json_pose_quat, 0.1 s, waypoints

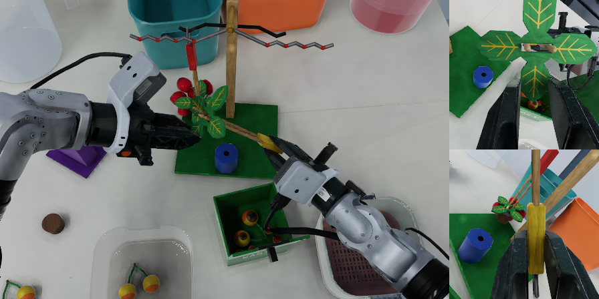R 350 -127 155, 81 57 -12, 52 -61 60, 12. L 332 -7 240, 14 -82 -56, -83 -40 38, 22. Camera 80 -32 682, 45 -4 -89, -9 -100 0
{"right": {"position": [0.350, -0.127, 0.155], "rotation": [0.009, 0.604, 0.440, 0.664], "gripper": 0.012}, "left": {"position": [0.332, -0.007, 0.240], "rotation": [0.379, 0.790, -0.394, 0.278], "gripper": 0.022}}

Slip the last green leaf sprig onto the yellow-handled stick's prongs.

{"right": {"rotation": [0.008, 0.604, 0.440, 0.664], "gripper": 0.000}, "left": {"position": [0.332, -0.009, 0.240], "rotation": [0.380, 0.789, -0.396, 0.278], "gripper": 0.016}}
